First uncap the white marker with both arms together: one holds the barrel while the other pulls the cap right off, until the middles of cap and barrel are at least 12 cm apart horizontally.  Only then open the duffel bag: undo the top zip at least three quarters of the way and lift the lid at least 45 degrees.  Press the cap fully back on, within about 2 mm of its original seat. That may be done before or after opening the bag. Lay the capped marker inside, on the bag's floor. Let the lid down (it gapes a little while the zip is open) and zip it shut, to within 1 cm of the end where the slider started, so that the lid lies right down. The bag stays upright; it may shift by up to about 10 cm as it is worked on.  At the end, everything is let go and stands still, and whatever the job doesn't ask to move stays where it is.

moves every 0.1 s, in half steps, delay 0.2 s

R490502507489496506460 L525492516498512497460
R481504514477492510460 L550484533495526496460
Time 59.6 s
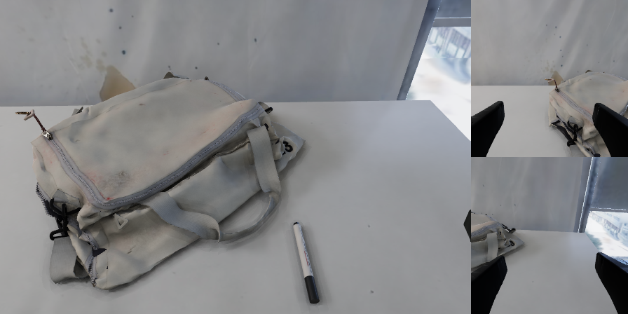C539 R566559296500508600600490501099 L414556296493501600600506507099

R480500513479492508468 L548480531496524495460
R478496514480490510487 L556472535499526496471
R475498516476490511500 L564476539498528494484
R476498515477492510500 L560478537498526494495
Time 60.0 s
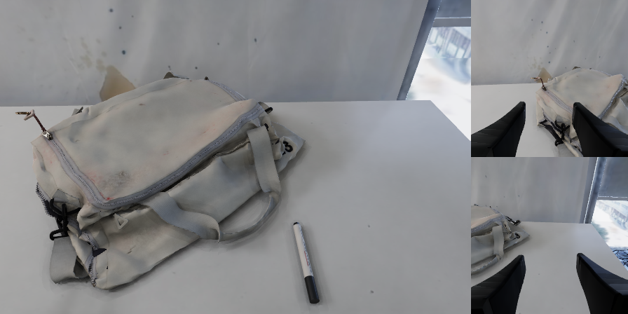C539 R563561297495518598600494506055 L420556300505505600600506495047

R476500515476492508500 L565480536498526491500
R475502516474494509500 L572484539497526492500
R475502516476494508500 L572486536497526492500
R473502518476494508500 L575490534497524492500
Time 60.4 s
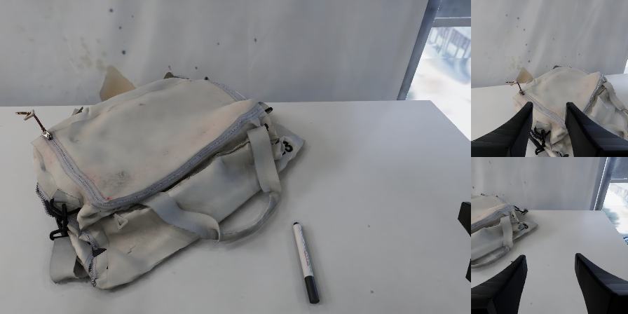C539 R560562300490531594599500511053 L430555306521509597598504479036

R472506519473496508500 L580498533496524495500
R470506520475496506500 L581500532496524495500
R471508522475498504500 L582504529498522497500
R471508522474498502500 L584508525498522497500
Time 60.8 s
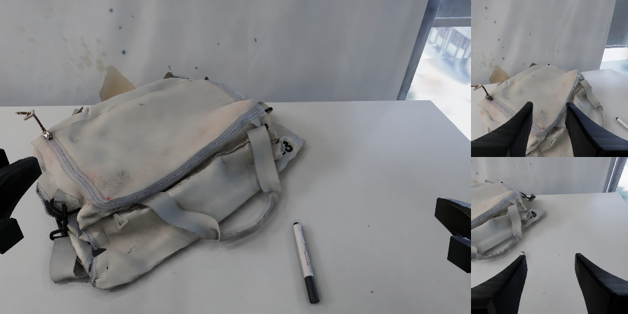C539 R555563302484545588599507515053 L443555311536513593593500464036

R472510523473500500500 L588510521498524497500
R470512523473500500500 L586516515498522497500
R468516524473500500500 L587520510496520495500
R468518524474498499500 L588522507498520497500
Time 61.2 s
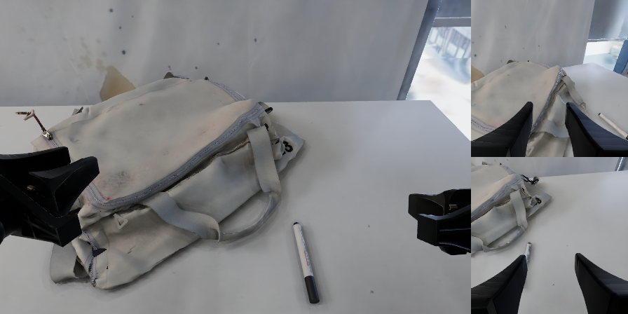C539 R550566306481558579598511515053 L456559314547517587588499452036

R465520524474498499500 L582526503499520498500
R463522520473498498500 L582528499499518498500
R459524518473500498500 L581530494499518498500
R459528518472502496500 L582532489500518497500
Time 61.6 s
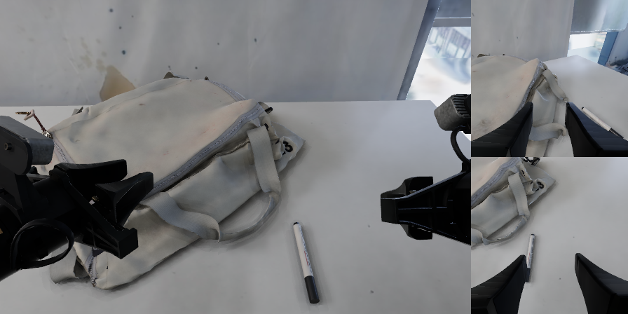C539 R545570309481570569598512514053 L470565315557521579581498442036

R460530517474502495500 L576534485500518497500
R460532517474502492500 L575536484499516498500
R459536516474502489500 L573538478500516500500
R459538516476504488500 L571542474500516500500
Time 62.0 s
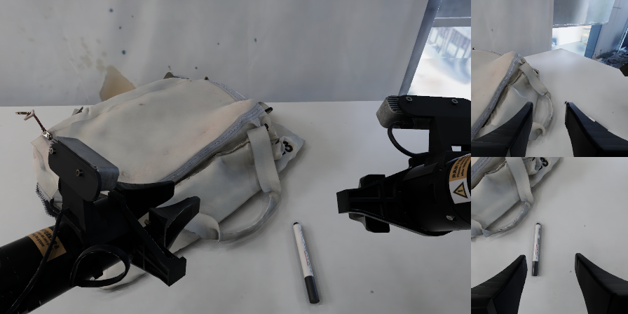C539 R538576312483581556599512512053 L483572313565523572574499433036

R462536513477504490500 L562540473500514500500
R474526509484502492500 L544524482502510499500
R479522508488502491500 L536520485502508499500
R479522506488502491500 L534518485502506499500
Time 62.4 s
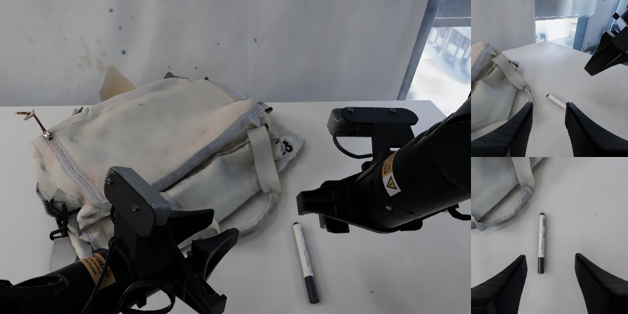C539 R531582314489589544599508509053 L494580308571526565567499426036

R479520506490502493500 L531518484502506499500
R484516505491502492500 L528516487502506499500
R486514505492502493500 L523512490
R489510506494502495500 L518508491
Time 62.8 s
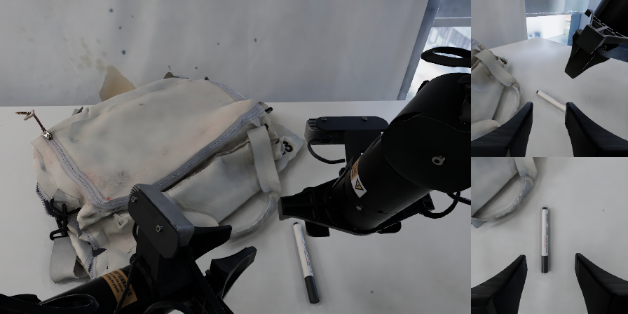C539 R528586314493592538600504508053 L498584305574527562564500423036

R491510504496502495500 L517506492503504498500
R491508504496500495500 L515506494
R491508504496500495500 L517506492
R492508506496500495500 L518506491502504499500
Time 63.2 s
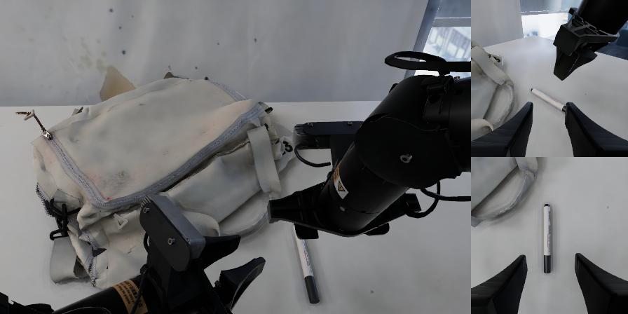C539 R526589315496594535600502507053 L501587304575527560563500422036

R495504504 L512502496
L507498500
L507498500
L506498501
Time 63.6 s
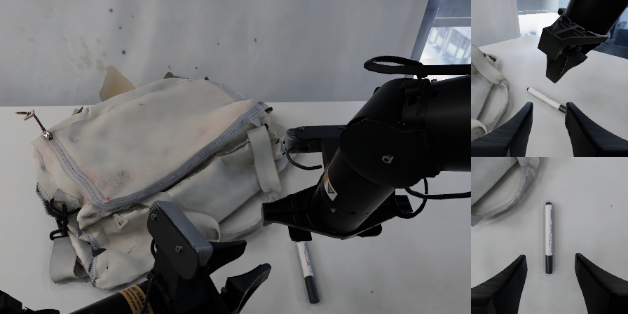C539 R525590315497594533600501507053 L502588303576527559562500421036

R500498503 L506498501
L504500499
L504500499
L504498499
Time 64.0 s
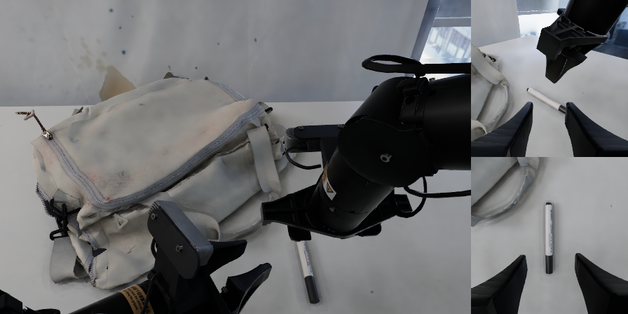C539 R525590315497594533600500507053 L502588303576527559562500421036

L504498499
L504498499
L504498499
L504498499
L504498499
R497524520500502500484 L504498499
R495548536500502500484 L504498499
R494548539501502502492 L504498499
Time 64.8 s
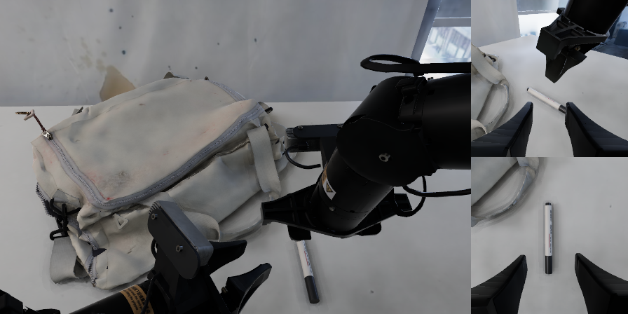C539 R525590315498594533600500507049 L502588303576527559562500421036

R495552546 L504498499
R494556552504504505500
R494546545504504505500
R496546535
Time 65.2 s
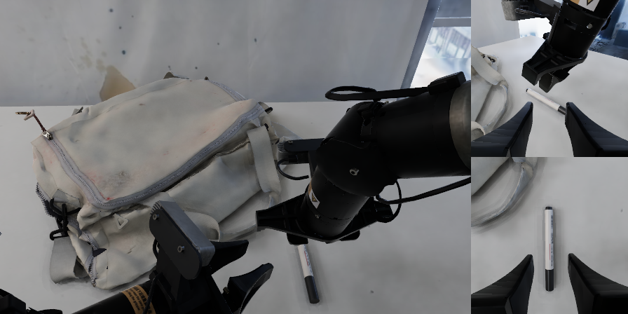C539 R524599320500595532600498506037 L503588302576527559561500421036

R497550530
R498548521
R500546513
R502538506
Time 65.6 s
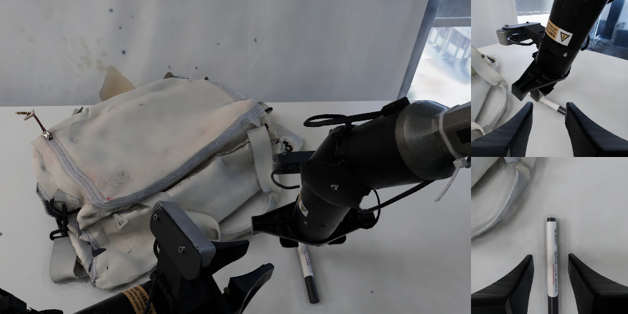C539 R523608325499595532600499505037 L503588302576526559561501421036

R506534501
R506522498
R506512498
R506508498500500500463
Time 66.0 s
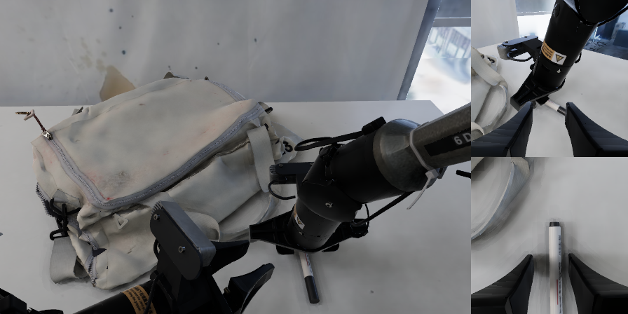C539 R523614327499594533600500505037 L503588302576526559561501421036

R506508495500500500463
R508508494497502500478
R508508494497502500489
R508508494497502500489
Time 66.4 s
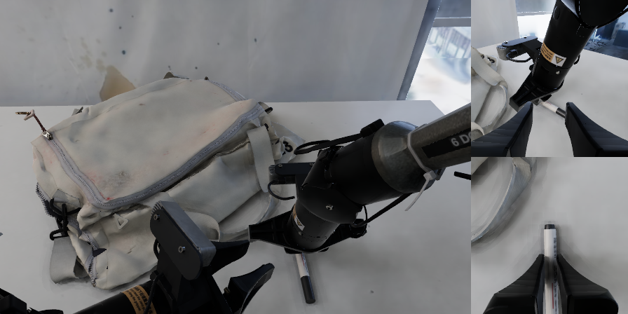C539 R522614327498594534600500506012 L503588302576526559561501421036

R508508494497502500489
R508508494
R508508494
R510478493 L504500505
R510448493 L509500508
R508450494 L509500508
R508444501500510503490 L509504508
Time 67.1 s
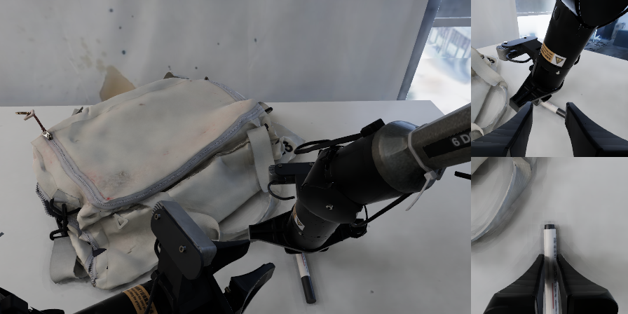C539 R523613327498594534600499506012 L504587303576526559561501421036

R509444506502518503490 L510506510
R516448508502530503490 L511508512
R522454509502540503490 L512508513
R525462506502544503490 L512510513
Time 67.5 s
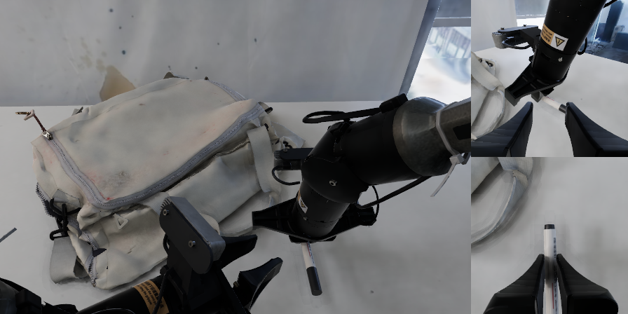C539 R524606326501595533600499501012 L506587304577524559561500421036

R526464508502546503490 L514510512
R526464508502546503490 L514508512
R526462508504546502490 L512508513
R527462510503546500490 L512508513
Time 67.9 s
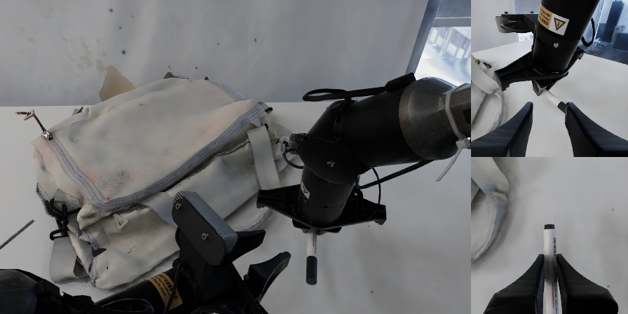C539 R527601327508595531597499477012 L509587306577524559561500421036

R529462508503546500490 L512510513
R529464508503546500490 L512510513
R530466507501546502490 L512508513
R530468507501546502490 L512508513
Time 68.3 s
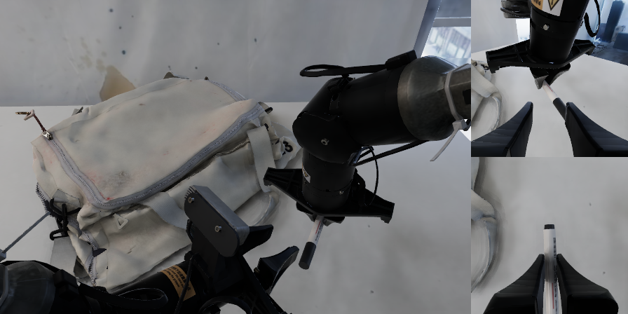C539 R531597327516594529589499454012 L511587308577525559561500421036

R529472506501544502490 L511508512
R521480502500532500490 L507508510
R517484500500528500490 L506508508
R517486500498526501490 L505508506
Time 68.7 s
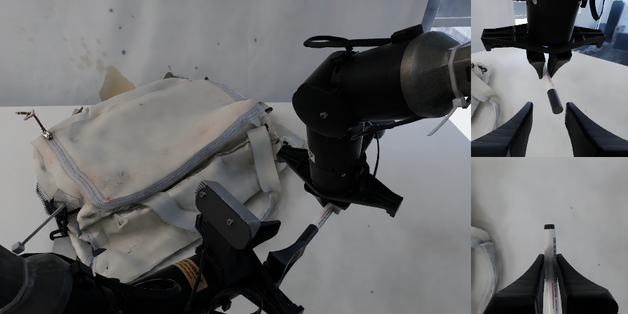C539 R535592329522594526575500434012 L514587310577525559561500421036

R518484501498526501490 L506508508
R516488501498522501490 L505508506
R510492500498516501490 L506508508
R506496498498510501490 L507508510
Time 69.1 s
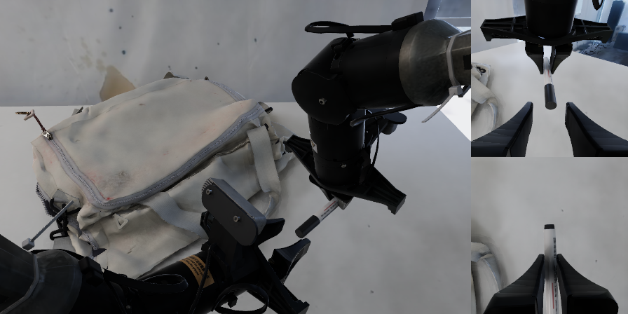C539 R537590329526594523566500425012 L515587311577525559561500421036

R504496499 L507508510
R504498499 L502506506
R504498499 L498506504
R504498499 L497506502
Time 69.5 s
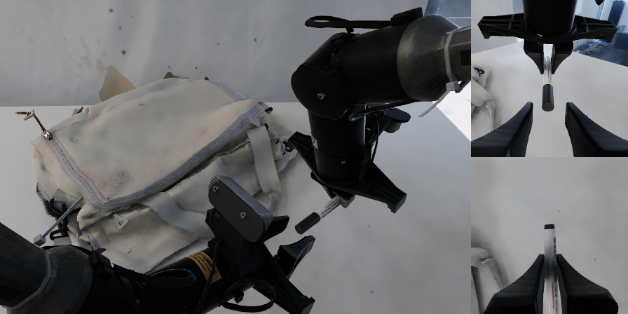C539 R537589329527594522563500423012 L517588312577525559561500421036

R503498498 L497506502
R503498498 L498506501
L498506501
L498506501
L497506502
L498506501
L498504501
L498504501
L498504501
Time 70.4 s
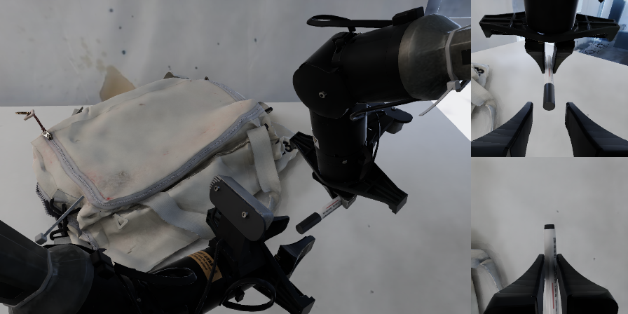C539 R538589328527594521562499422012 L517588312576526559561500421036

L498504501
L498504501
L498504501
hold
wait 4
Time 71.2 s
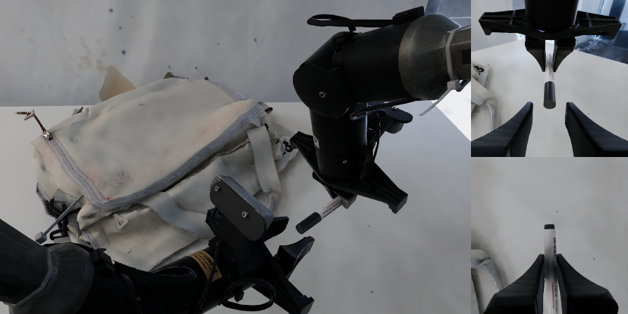C539 R538589328527594520562500422012 L517589312576526559561500421036

L509500508
L517498512
L521498514
L518500514
L512502509
L509502508
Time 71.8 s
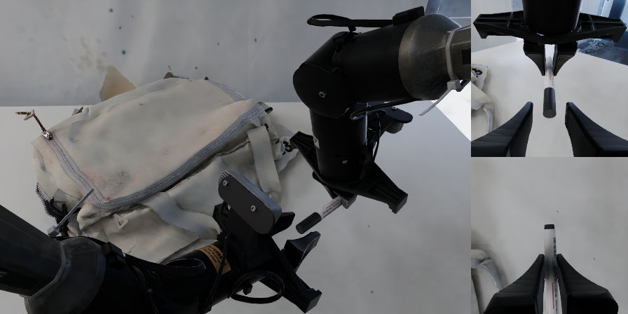C539 R538589328527594520562500422012 L519588314576526559561500421036

L510500507502500499500
L512500509
L513498510
L510498507
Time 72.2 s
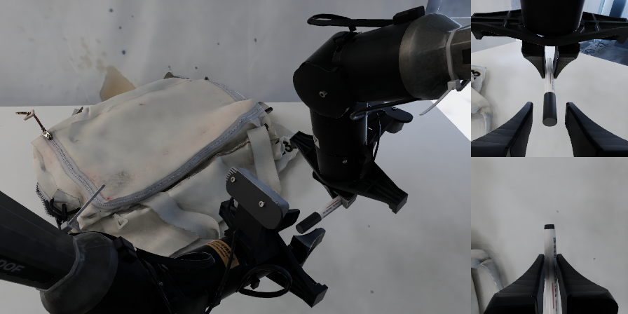C539 R538589328527594521562500422012 L521589316576526559561500421036

L505498504
hold
L500500500500500500464
L500500500500500500464
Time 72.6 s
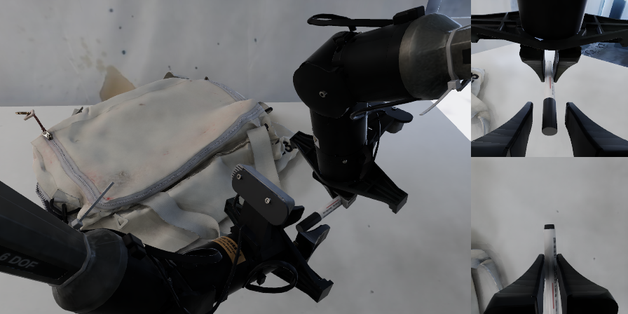C539 R538589328527594521562500422012 L523588317577525559561500421036

L500500500500500500479
L500500500500500500487
L500500500500500500487
L500500500500500500487
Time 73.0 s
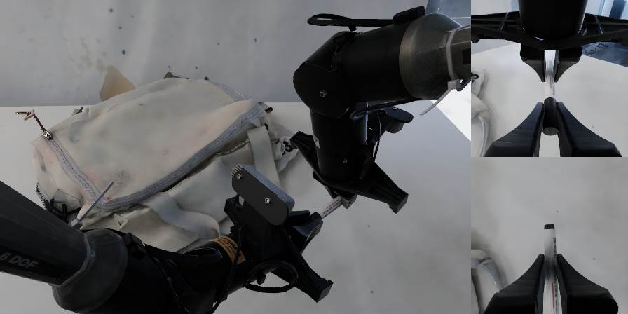C539 R538589328527594520562500421012 L523588317576525559561500421014

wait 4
L490502490
L480502483
L468502474
L456502468
R509498506 L447502462
R518496511 L446500458
R526496515505500494490 L448500457
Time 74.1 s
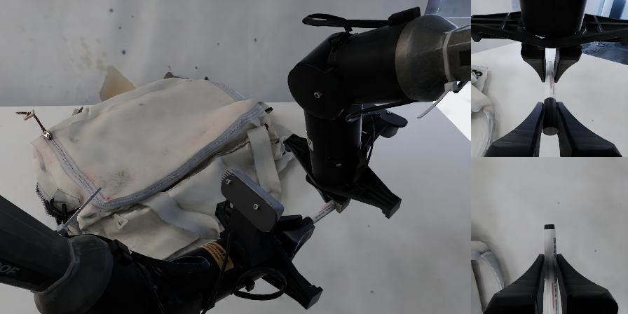C539 R534590326523595519562500421012 L519589315576525559561501421014

R522498513502498493490 L458504464
R505500504 L468498474
L474488482
L479486486498498494490
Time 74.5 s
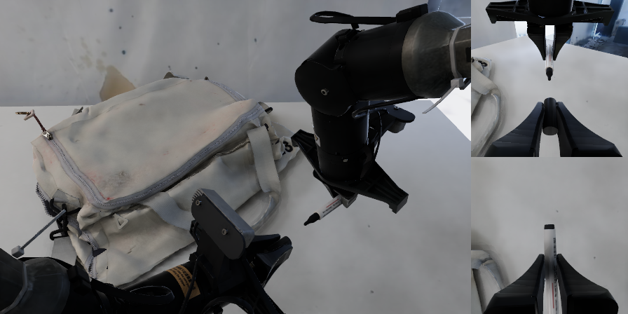C539 R538589328526594521561500421012 L511591308576528558560503420014

L480488487498498494490
L482488489499498496490
L482490486
L483490488
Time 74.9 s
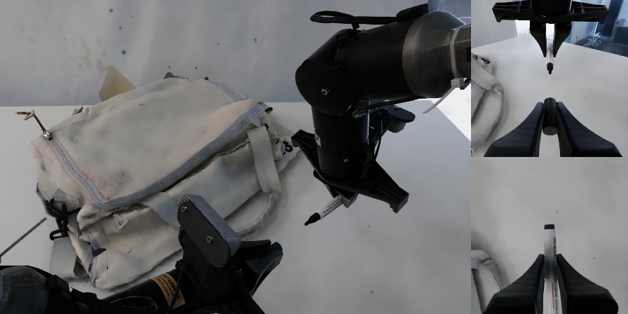C539 R538589328526594520561500421012 L508590306576528558560502420014

L488488491501498494490
L492488496501496494490
L495488496501496494490
L493490498
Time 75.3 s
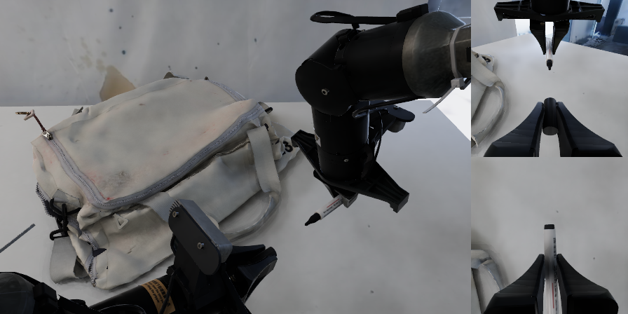C539 R538589329526594520562500421012 L506590305577528558560502420014

L494490499
L494490499
L494490499
L494490499
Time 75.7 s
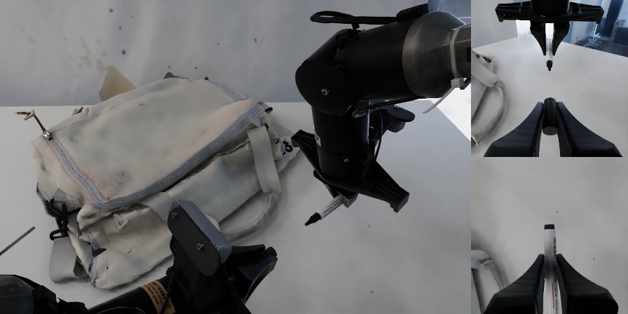C539 R538589329526594521562500421012 L506590305576527559560502420014

L494490499
L494490499
L496492498
L497496500
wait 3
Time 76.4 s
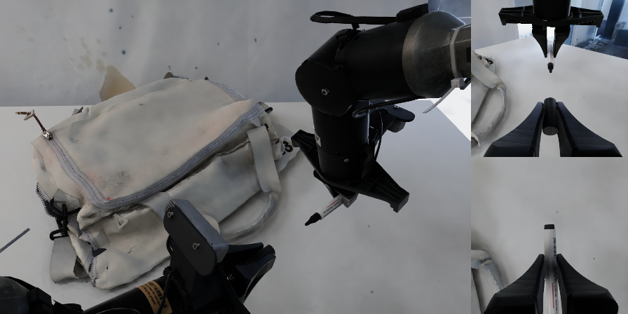C539 R538589329526594521562500421012 L506589304576526559561502421014

hold
L512498509
L523496518
L530496520
L524502515
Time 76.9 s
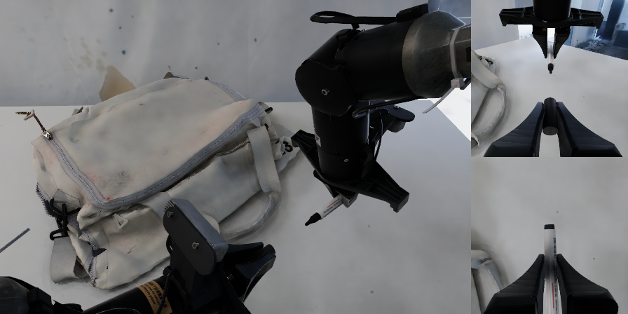C539 R538589329526594521562500421012 L507588305576525559561501421014

L518510514
L515510514
L516510515
L518508514
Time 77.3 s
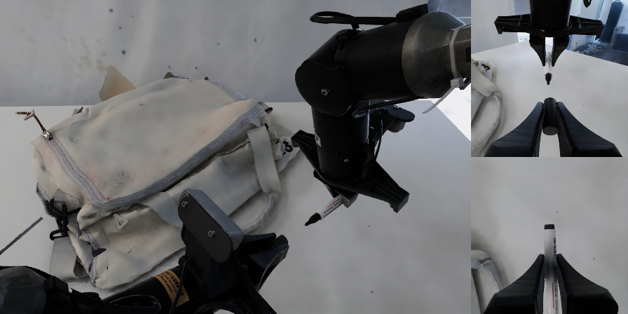C539 R538589329526594521562500421012 L510587307577524559561500421014

L518508514
L518508514
L514510512
L510510507
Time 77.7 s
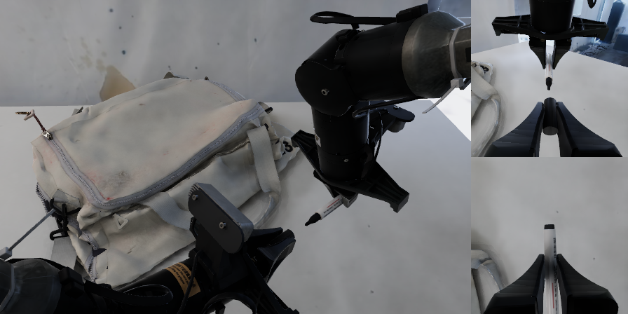C539 R538589329526594520562500421012 L513587309577524560562499421014

L505510504
L504510502
L504510502
L504510502
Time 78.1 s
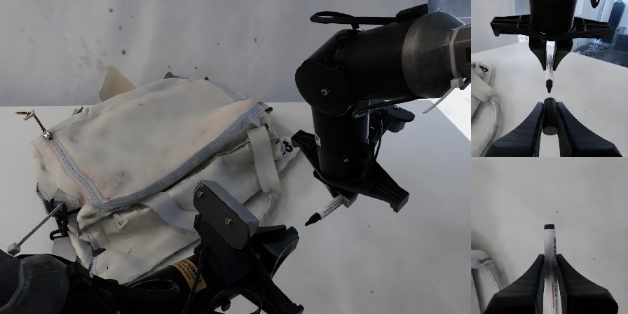C539 R538589329526594520562500421012 L513587310576524560562499421014

L504510502
L504508502
L504504502
hold
hold
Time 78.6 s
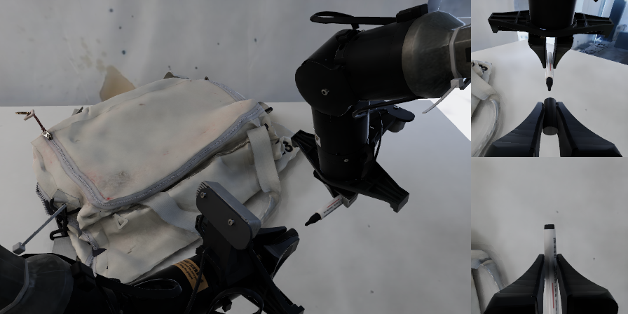C539 R538589329526594520562500421012 L514588310576526560562500421014

hold
L506500505
L510500510
L515500514
L518502514
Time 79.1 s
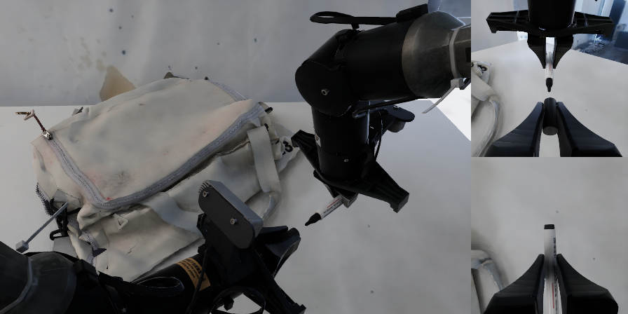C539 R538589329526594520562500421012 L514588310576526559561500421014

L518502514
L518500514
L520498517
L523498518
